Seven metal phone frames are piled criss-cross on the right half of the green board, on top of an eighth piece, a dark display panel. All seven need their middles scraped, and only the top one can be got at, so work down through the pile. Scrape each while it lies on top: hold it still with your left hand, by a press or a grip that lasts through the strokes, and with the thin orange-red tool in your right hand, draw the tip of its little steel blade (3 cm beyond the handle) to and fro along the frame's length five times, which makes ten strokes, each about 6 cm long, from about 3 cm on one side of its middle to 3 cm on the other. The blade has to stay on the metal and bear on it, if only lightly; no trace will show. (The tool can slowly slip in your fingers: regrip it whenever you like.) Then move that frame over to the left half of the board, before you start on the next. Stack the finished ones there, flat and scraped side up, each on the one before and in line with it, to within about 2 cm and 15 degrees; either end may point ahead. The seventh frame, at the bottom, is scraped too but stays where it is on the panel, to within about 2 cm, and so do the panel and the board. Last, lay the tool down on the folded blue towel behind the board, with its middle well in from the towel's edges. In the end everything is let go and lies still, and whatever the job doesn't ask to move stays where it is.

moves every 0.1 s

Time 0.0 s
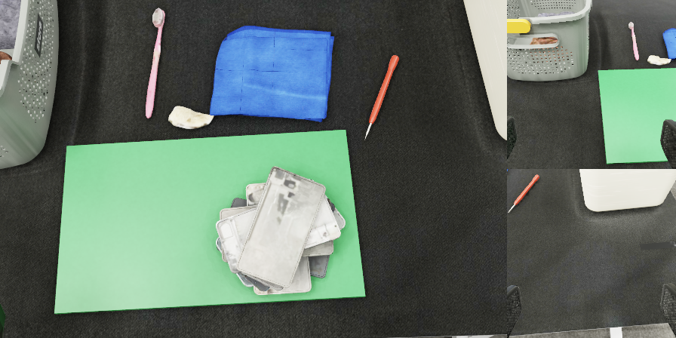C567 R583665280504560580600500495106 L417653279501550587600501498107

R497502505493498501500
R495504510485496501500
R490508520472494501490
R485509529463493502490
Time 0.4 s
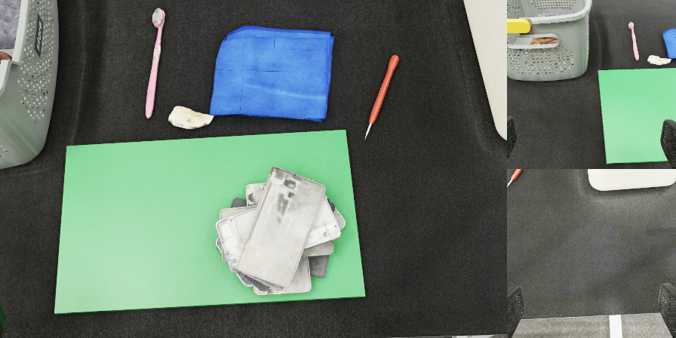C567 R581667283501576565600499499099 L417653279501550587600501498107

R480513541458495501482
R475515549457497500487
R472518559462501498479
R471520566468504496485
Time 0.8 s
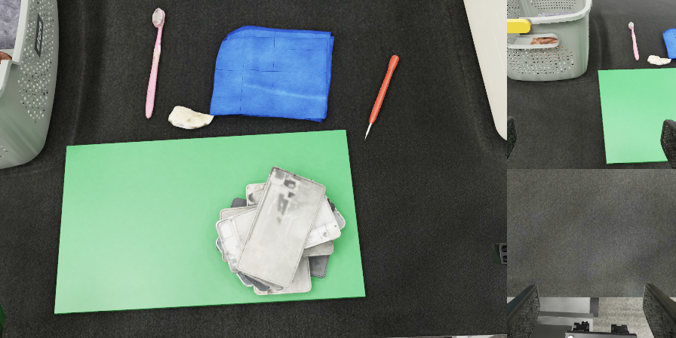C567 R574672297498596527600502503078 L417653279501550587600501498107

R470522569476507496478
R470523570482509496485
R470524570488511497478
R470524570492511497485
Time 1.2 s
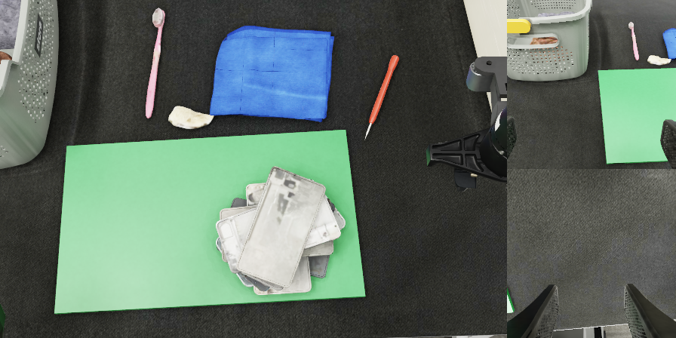C567 R562681323503600501600497493046 L417653279501550587600501498107

R470527569496512498488
R470529567497513498495
R471533565499514498500
R471535564500514499500
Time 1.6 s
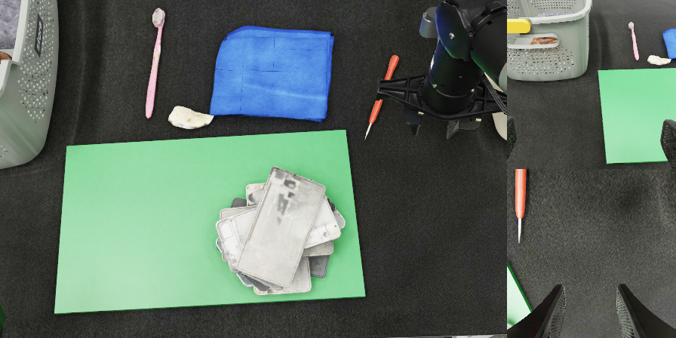C567 R552692346504600498598496479039 L417653279501550587600501498107

R472537563502514500500
R472538563503514500500
R477532552504512500500
R481526540504510500500
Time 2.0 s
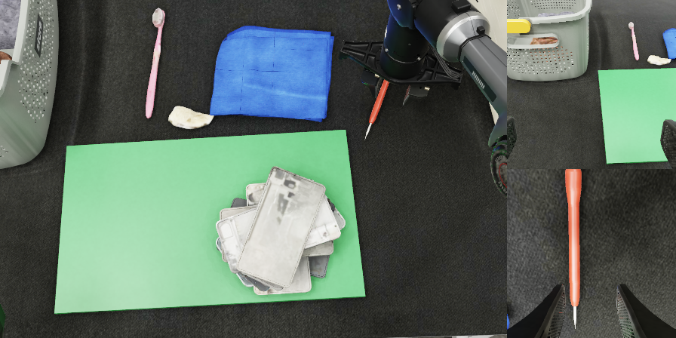C567 R543705366502600502593498464039 L417653279501550587600501498107

R490514521502506500500
R496505509501503499500
R499500502
hold
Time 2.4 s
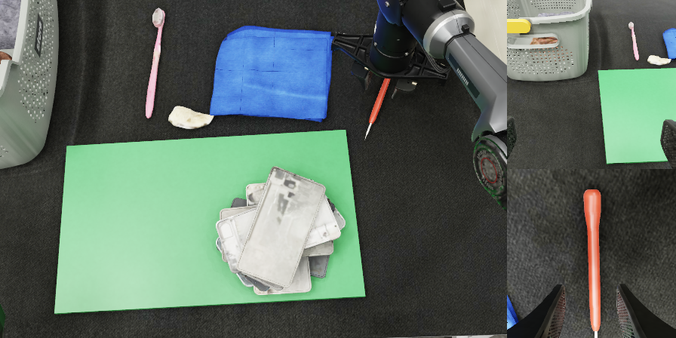C567 R541707370502600503592500460039 L417653279501550587600501498107

hold
hold
hold
hold
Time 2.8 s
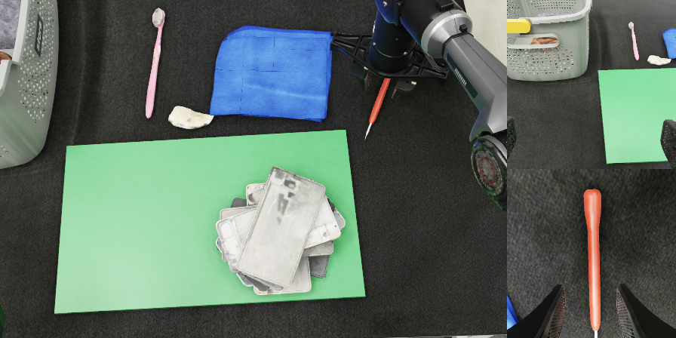C567 R541707370503600503592498461039 L417653279501550587600501498107

hold
hold
hold
R499504494
R497508487
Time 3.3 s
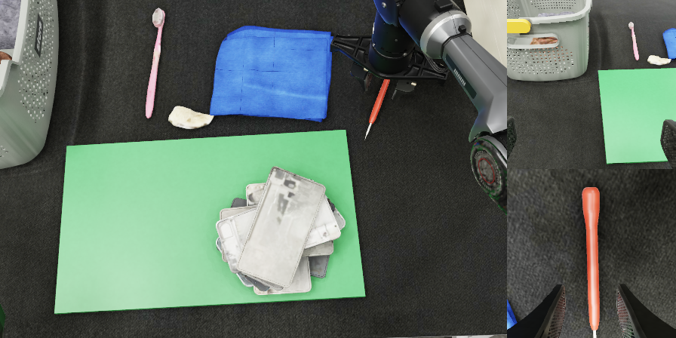C567 R541707370504600503592498461038 L417653279501550587600501498107

R495513481500499500492
R494513483501499501492
R494510487502499502495
R496508490503500502500
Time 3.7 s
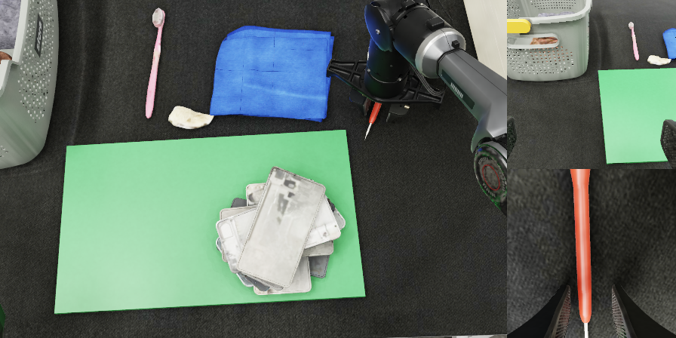C567 R540713362504600500592496462031 L417653279501550587600501498107

R496505492503500501500
R497506494
R498508495
R498510495
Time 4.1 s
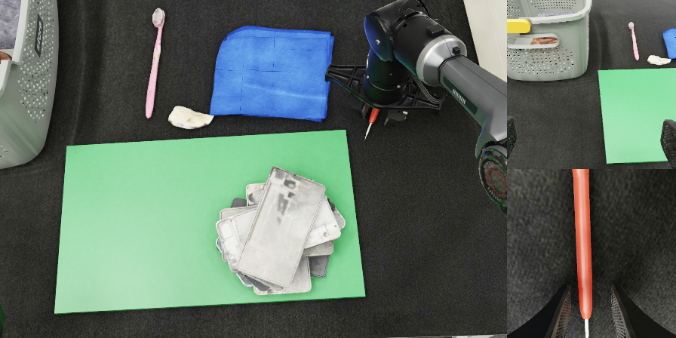C567 R539713361504600503592498461031 L417653279501550587600501498107

R498513494
R498515493
R498515493
R498515493
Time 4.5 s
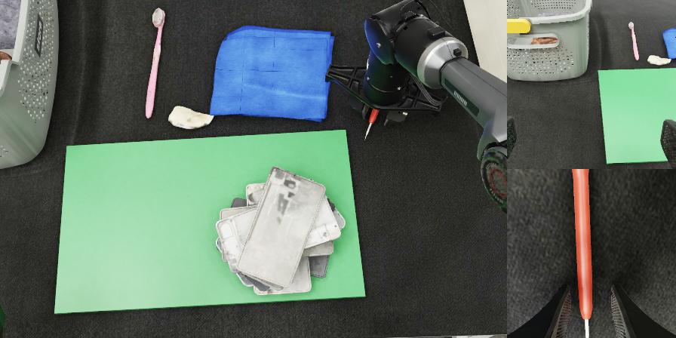C567 R539713361504600505592499461030 L417653279501550587600501498107

R498514493
R498514493
R498514493
R498514493
R498514493
R498514493
R498514493
R498508493498499500469
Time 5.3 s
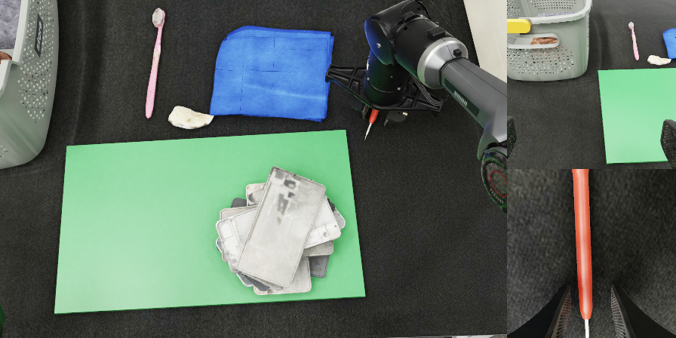C567 R539713361503600505592499461023 L417653279501550587600501498107

R498502493498499500469
R500503493497500500483
R501504494497500500490
R501503494498500500490
R501503494498500500490
R501504494
R501504494
R501503494
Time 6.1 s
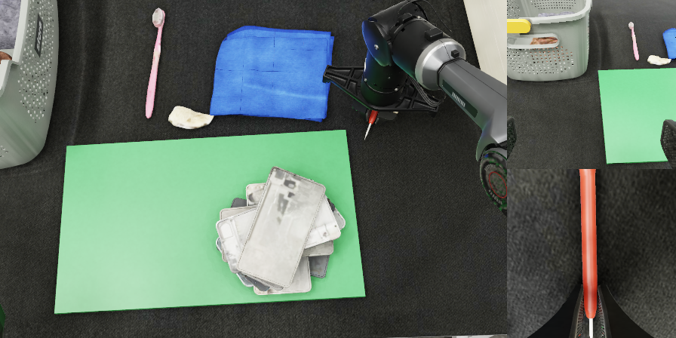C567 R538713361503600505592499462011 L417653279501550587600501498107

R501503495
R501503496
R501503497
R501503497
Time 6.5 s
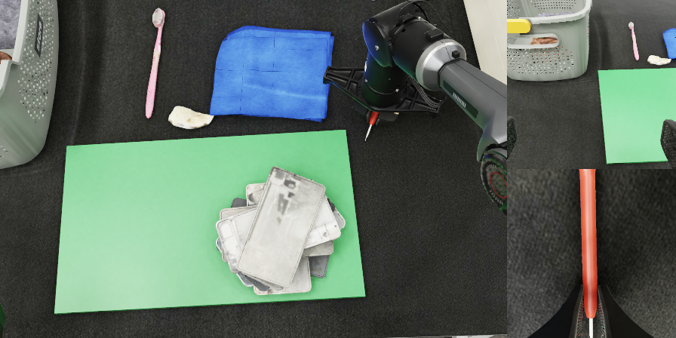C567 R539713361503600505592499462011 L417653279501550587600501498107

R500493491
R499483486
R497468473501511503490
R494454465505522505490
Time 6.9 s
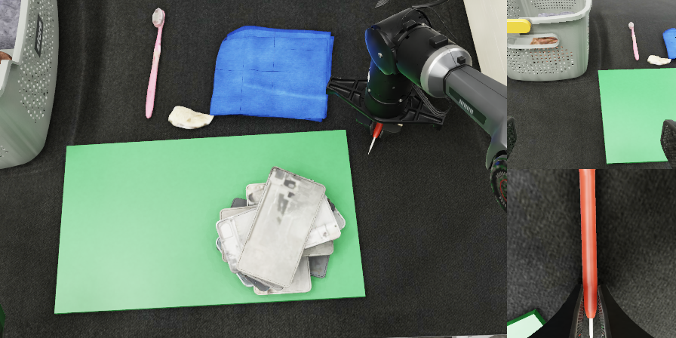C567 R539710353504600501590497457011 L417653279501550587600501498107

R492457456507528506490
R490467450506530506490
R489481445504528506490
R488488444503528505490
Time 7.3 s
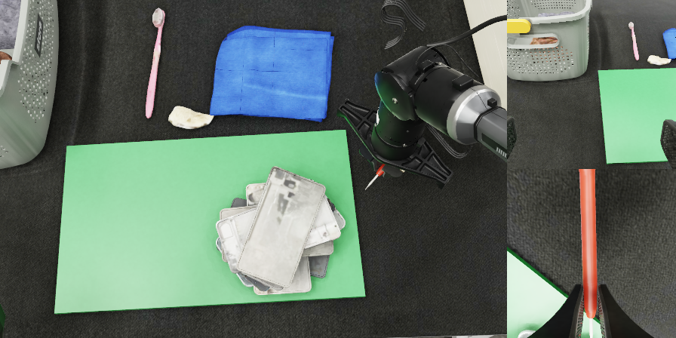C567 R538701332503600501572499431011 L417653279501550587600501498107

R487492444503526505490
R487495444503525505490
R488506447501524503490
R488516449499524501490
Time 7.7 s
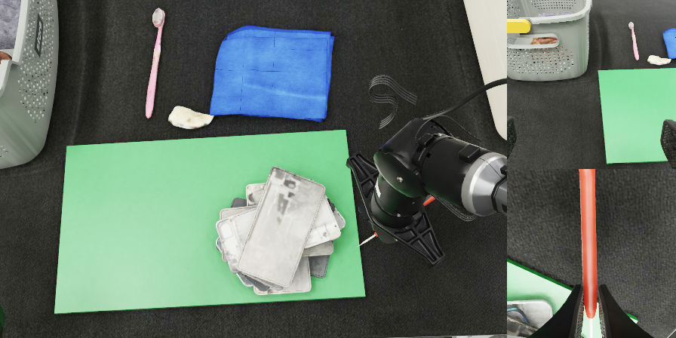C567 R537702313503600499554497416011 L417653279501550587600501498107

R488519462500517501490
R489518473502510502490
R490509491504504503490
R490501502504501504490
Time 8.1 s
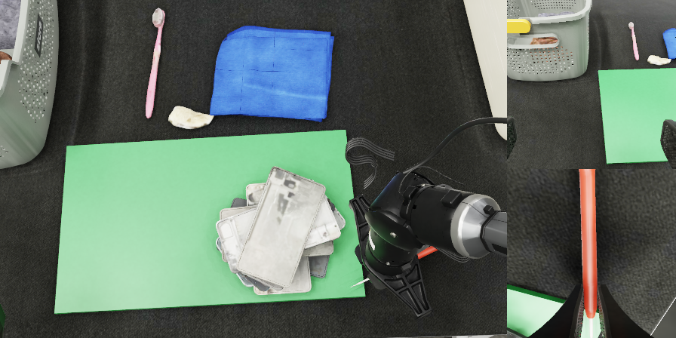C567 R536709299504600496541494409011 L417653279501550587600501498107

R491496508504500503490
R492495508504500503490
R493495508504500503490
R493496508504500503490
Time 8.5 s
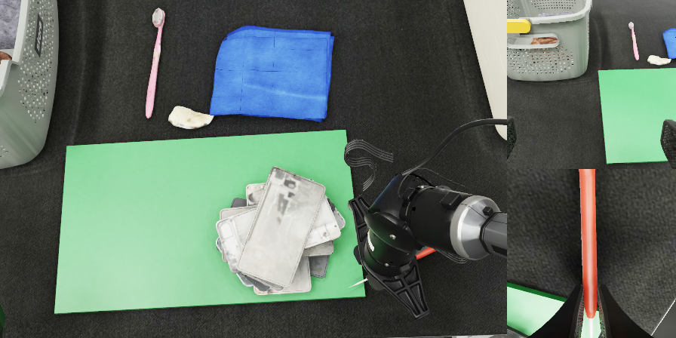C567 R535709299504600496540495409011 L417653279501550587600501498107

R494496508503499503490
R495496506503499502490
R497497505
R497497504
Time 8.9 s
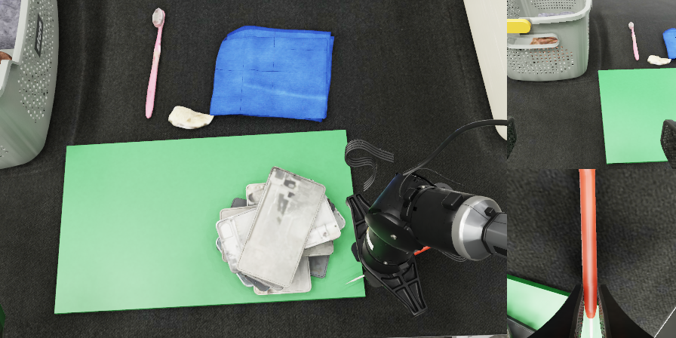C567 R534709301502600499541498409011 L417653279501550587600501498107

R498498502
hold
hold
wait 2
R493502497
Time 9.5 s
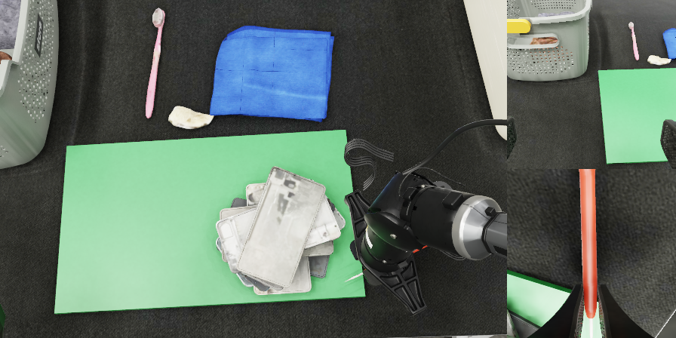C567 R533708301502600499541499409011 L417653279501550587600501498107

R488504494
R488504494
R493508496
R498511498
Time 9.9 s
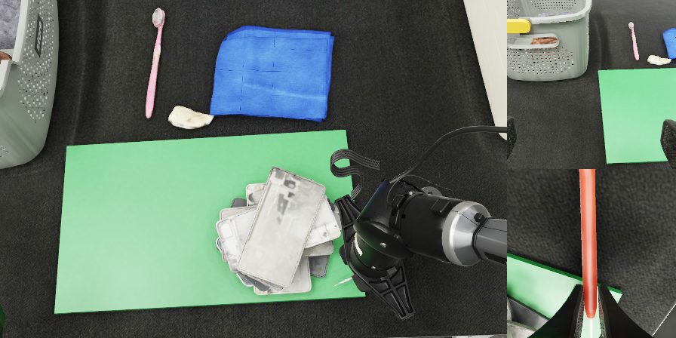C567 R530709300501600500541500409011 L417653279501550587600501498107

R500510499499500499514
R501508499499500499507
R504507498496500505500
R506507498492500511500
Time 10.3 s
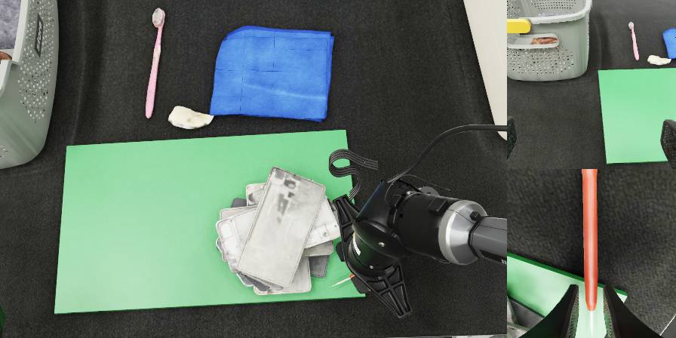C567 R530710300498600499542500409018 L417653279501550587600501498107

R507507498490500516500
R506505498490500519500
R505503498490500519500
R505503498490500520500
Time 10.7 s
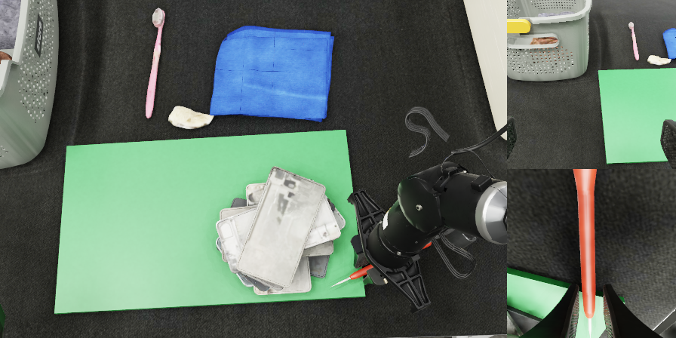C567 R531711301478597489541499409018 L417653279501550587600501498107

R505502498490500520500
R504502497490500520500
R503503495492499514500
R502504491493499507500
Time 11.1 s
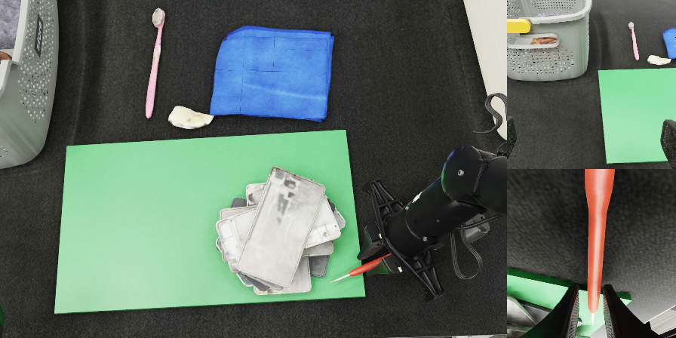C567 R532710303460590484541502409018 L417653279501550587600501498107

R501504491495500503500
R502504490495501501500
R502505490495501500500
R502505491495501500500
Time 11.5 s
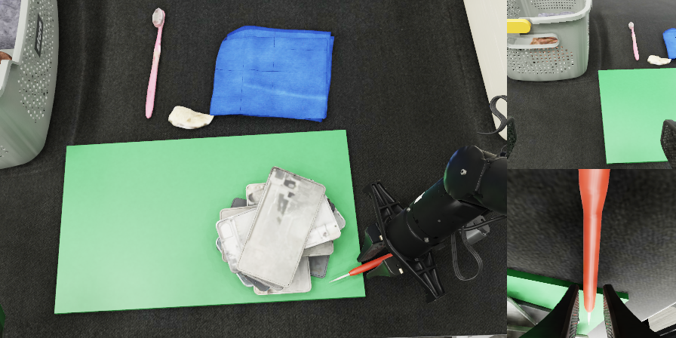C567 R532710302459589483541502409018 L417653279501550587600501498107

R502504493496500500500
R501502496
R501501498
hold
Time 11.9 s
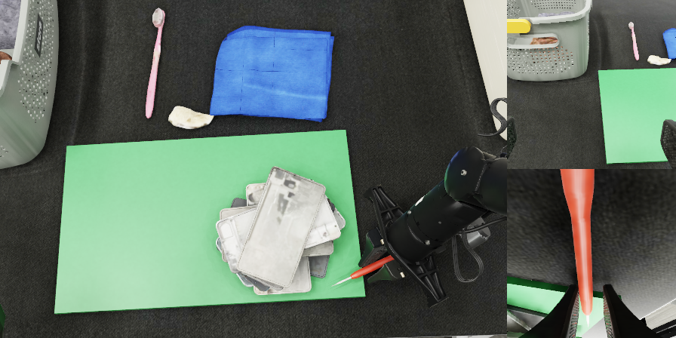C567 R532711301459589480541499409018 L417653279501550587600501498107

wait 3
R500501500
R500503500
R500503500
hold
hold
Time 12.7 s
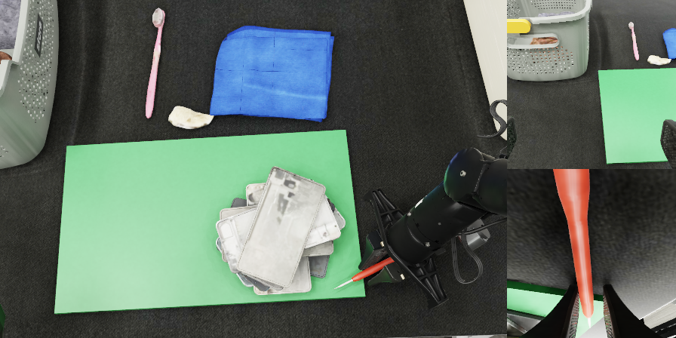C567 R532712300459589479542498409018 L417653279501550587600501498107

R500500502
R500500502
R500500502
R500500502
R500500502
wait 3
R500500502501501500482
R500500501501500500482
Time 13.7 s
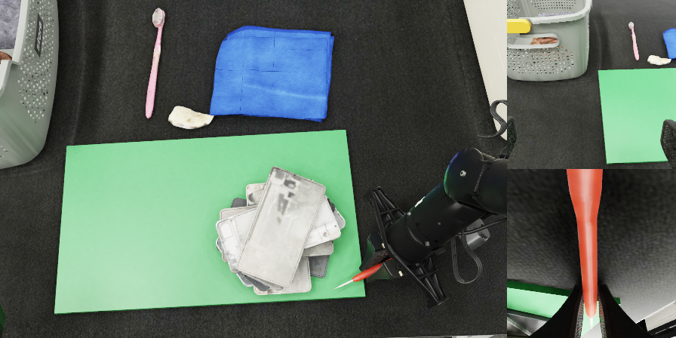C567 R532712300459589480541498409011 L417653279501550587600501498107

R500500500500500500489
R500500500500500500490
R500500500500500500490
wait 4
R499489501 L505502501498504499500
R498478502 L510505503496509498500
R497468504509495500490 L520509506491516497500
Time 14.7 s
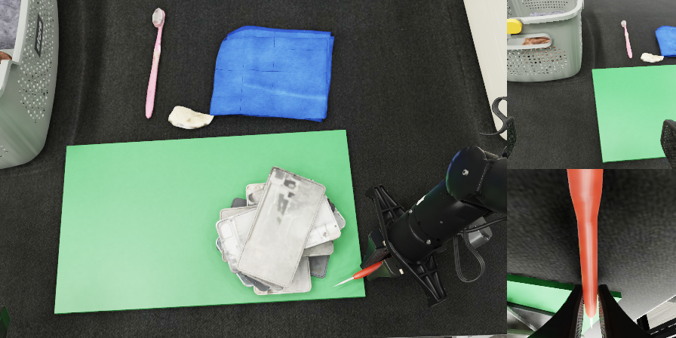C567 R532709301459589481540500408011 L419654279507551585600500491107

R497463505518489500490 L527513508487520496500
R496466504528483500490 L533516510483521497500
R497471504534481500490 L535516511481521498500
R498476505538479500490 L538516512479518502500
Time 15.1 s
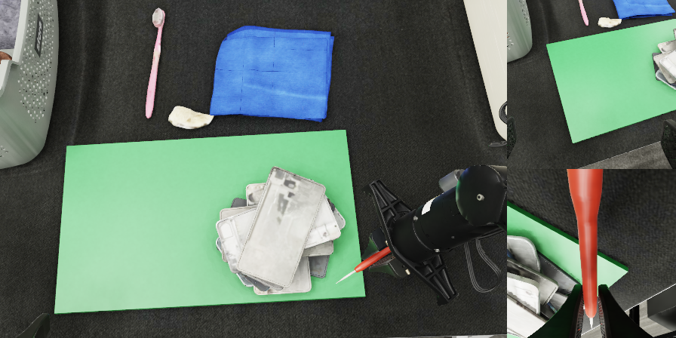C567 R531699302460591501554525419011 L430661281528568568594493468107

R498477506539478500490 L540515514479516504500
R497475508540478500490 L544515516480513508495
R496474509540478500490 L548517516480511509495
R494472511541478500490 L549518517484507510500
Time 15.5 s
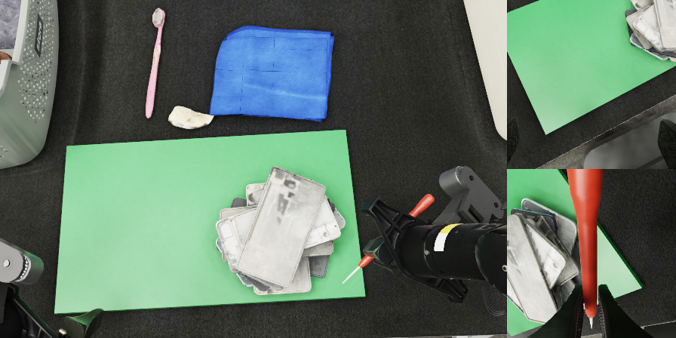C567 R531693304456585529569553451011 L443667285530585544589493454102

R492471513541478500490 L549519518486505510500
R487471518541478500490 L551519517489502509500
R484471522542479500490 L551519517492501508500
R479474529542477499490 L551520517495499507500
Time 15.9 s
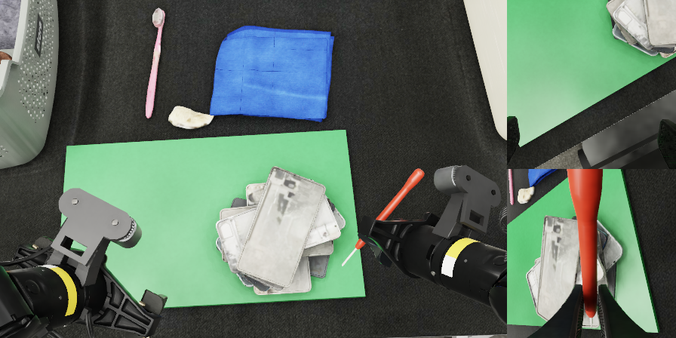C567 R528686309447568551576565493011 L459674290520593530588497452102

R474476534542476499490 L551522517496497506500
R468482538534472503490 L551523517498496504495
R474489527522478504490 L535514512499497502495
R470492528517474507490 L535515512500496501500
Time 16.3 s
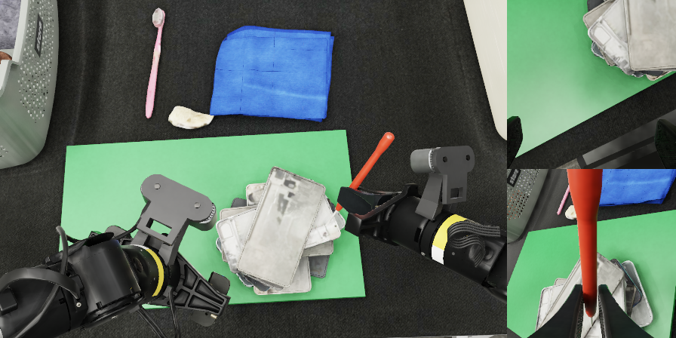C567 R521683320433549556572561532011 L473681295513595527589501455098

R469491531512468511490 L539518513500495501500
R468490535508461515490 L547523515501494501500
R471493526502456514490 L550525516502494499500
R477499519499455510490 L550525516502493498500
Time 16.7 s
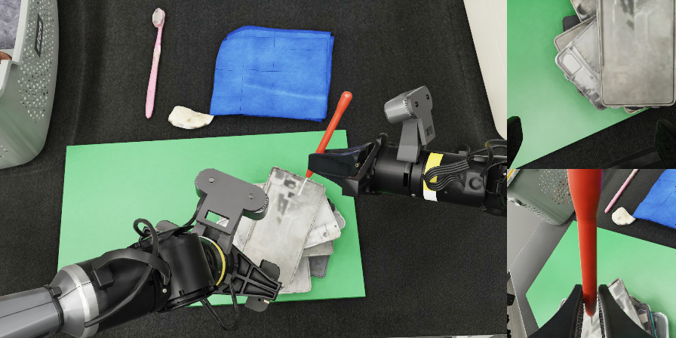C567 R511682331410534527543568560011 L486689300510595529592502460098

R482506515499467505490 L542521513502494498500
R485511515499480502490 L535517510502495498500
R491508510500491500490 L521510506502497498500
R495502506501497500490 L512505503
